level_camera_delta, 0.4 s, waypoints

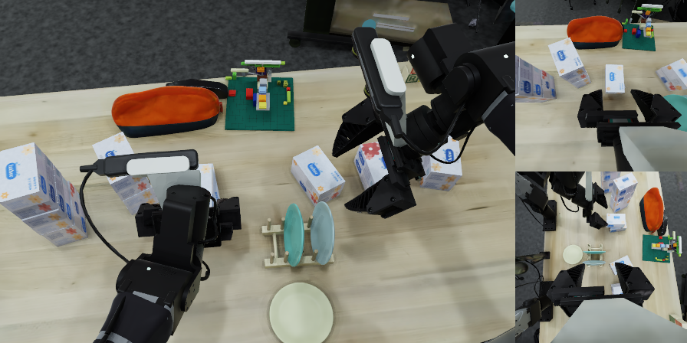R 129 541 297, -65 76 -8, -12 1 99, 84. L -116 664 308, -7 66 75, 100 0 8, 83. Camera 768, 0 87 49, 100 0 0

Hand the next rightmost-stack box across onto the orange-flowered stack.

R500500500500500500499 L499548527500503499501
